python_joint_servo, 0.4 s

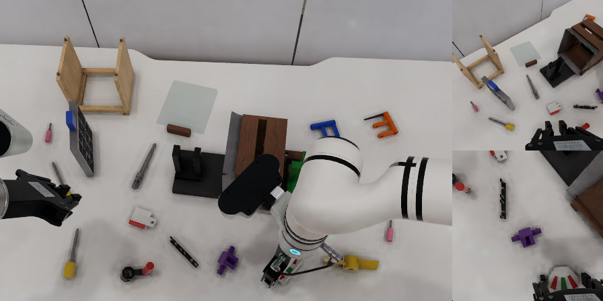R joints 74 107 -155 -65 -106 -65 206, 284 -33 23, 0 0 -100, 77 -64 -1, 60. L joints -17 -42 132 114 -79 -31 -2, 325 273 177, 39 -28 -88, -58 -81 0, 16. Camera 94 51 776, 46 2 -89, 4 -100 0
right.servo_j([1.290, 1.871, -2.701, -1.141, -1.854, -1.131, 3.590])
right.gripper.move(0.060)
left.servo_j([-0.290, -0.739, 2.295, 1.990, -1.374, -0.550, -0.036])
left.gripper.move(0.016)

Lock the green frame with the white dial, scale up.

right.servo_j([1.289, 1.876, -2.702, -1.132, -1.854, -1.129, 3.586])
right.gripper.move(0.033)
